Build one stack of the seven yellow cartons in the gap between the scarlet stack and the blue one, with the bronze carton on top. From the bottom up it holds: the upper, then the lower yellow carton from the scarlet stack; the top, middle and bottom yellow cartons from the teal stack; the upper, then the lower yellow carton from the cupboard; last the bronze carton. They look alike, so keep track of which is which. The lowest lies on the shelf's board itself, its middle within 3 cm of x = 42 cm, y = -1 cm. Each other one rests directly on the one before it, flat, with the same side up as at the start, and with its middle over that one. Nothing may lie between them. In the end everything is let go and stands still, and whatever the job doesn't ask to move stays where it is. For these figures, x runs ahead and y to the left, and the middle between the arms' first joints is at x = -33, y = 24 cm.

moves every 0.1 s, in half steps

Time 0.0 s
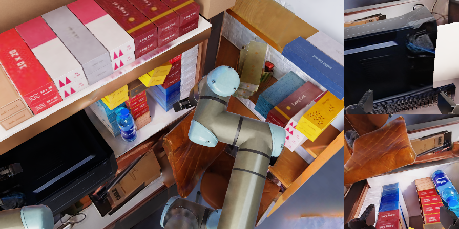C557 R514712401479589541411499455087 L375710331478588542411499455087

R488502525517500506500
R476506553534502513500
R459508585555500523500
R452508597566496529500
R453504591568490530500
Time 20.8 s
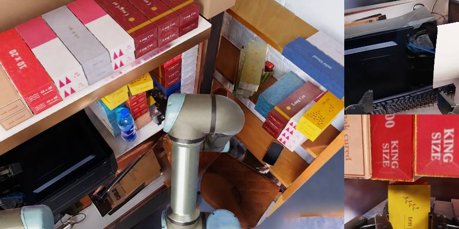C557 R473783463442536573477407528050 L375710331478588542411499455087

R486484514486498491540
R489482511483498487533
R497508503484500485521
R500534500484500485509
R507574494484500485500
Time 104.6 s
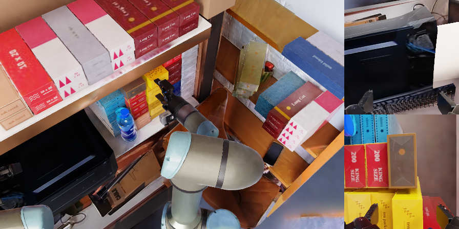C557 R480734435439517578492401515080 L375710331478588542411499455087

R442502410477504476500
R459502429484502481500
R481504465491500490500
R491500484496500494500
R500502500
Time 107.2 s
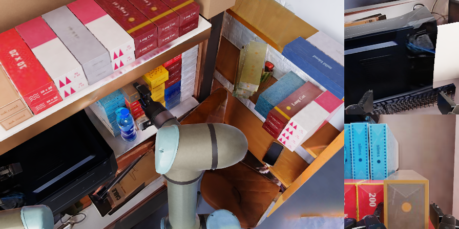C557 R461736436439504579498400503057 L375710331478588542411499455087

R499498497504500501460
R501498498504500501460
R501496496501500503460
R503496497501500503460
R507470492500500500460
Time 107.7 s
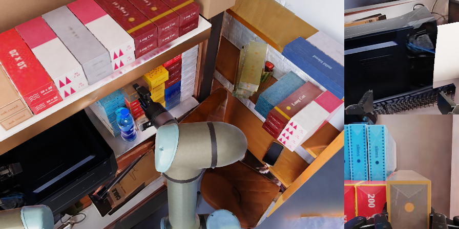C557 R462735435439502580499400502047 L375710331478588542411499455087

R508444486
R510416480
R510410480
R507438488
R501472496
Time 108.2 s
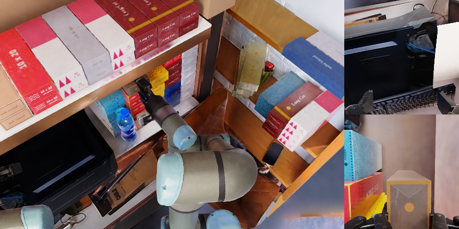C557 R463720432439502580499400502047 L375710331478588542411499455087

hold
hold
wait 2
R524496509502496501490
R549492518500494500490
R573492532500494500490
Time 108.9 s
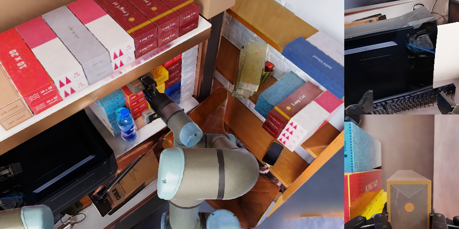C557 R467719433438502578499400501047 L375710331478588542411499455087

R575492533500494500490
R574498541
R568502541
R552506537
R544506530
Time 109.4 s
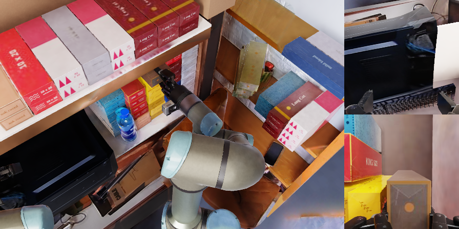C557 R483719442436502577499400501047 L375710331478588542411499455087

R523510517
R512514507
R502514501
R502514501
R502508501500500500515
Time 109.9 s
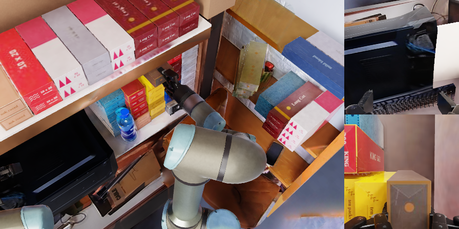C557 R486721444436502577499400501047 L375710331478588542411499455087

R501504498500500500515
R501502498498500499515
R503502499498500499509
R514502486
R524500471
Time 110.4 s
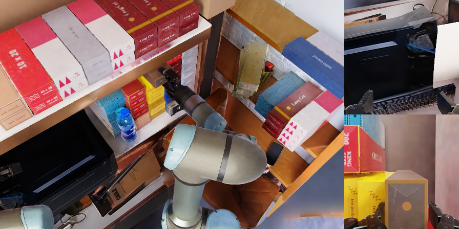C557 R487722443436502577499400502062 L375710331478588542411499455087

R533500459
R536500456
R527526468502500501500
R517550479505502504500
R505546491
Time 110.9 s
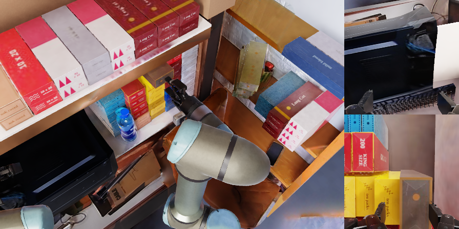C557 R493727435436500577500400500062 L375710331478588542411499455087

R503520497
hold
hold
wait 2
R489500513
R478500524
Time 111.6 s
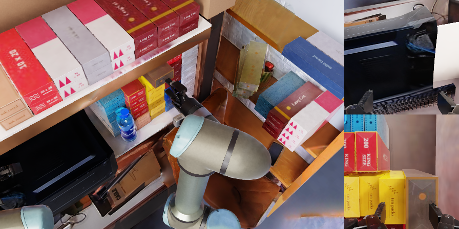C557 R492728436436499577500400500062 L375710331478588542411499455087

R469500535
R469500537
R467502543
R465502542
R467502543
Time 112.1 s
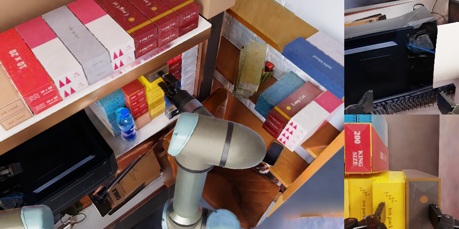C557 R485728444436499577500400499062 L375710331478588542411499455087

R468502539
R472502534
R477502528
R487502517
R495502507
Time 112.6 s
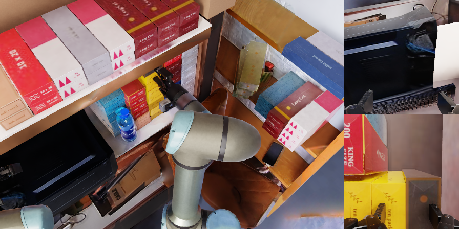C557 R480728452436499577500400499062 L375710331478588542411499455087

hold
hold
R516502480
R532502461
R551500438
R557498430
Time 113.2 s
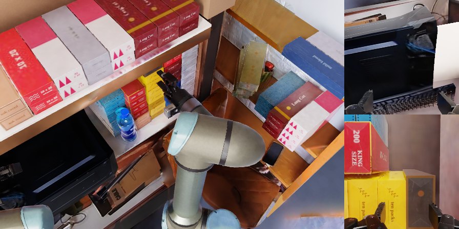C557 R486728444436500577500400500062 L375710331478588542411499455087

R556498431
R548498441
R528500466
R511500487
hold
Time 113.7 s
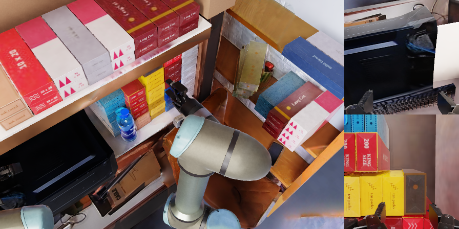C557 R493728435436499577500400500062 L375710331478588542411499455087

hold
hold
hold
hold
hold
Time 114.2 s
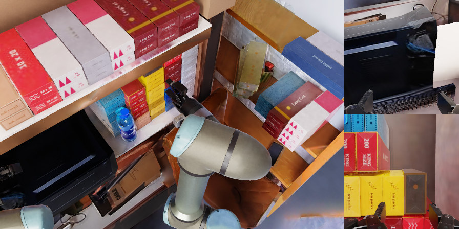C557 R493728435436499577500400500062 L375710331478588542411499455087

hold
hold
hold
hold
hold
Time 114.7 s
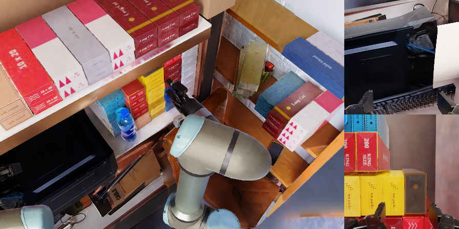C557 R493728435436499577500400500062 L375710331478588542411499455087

done
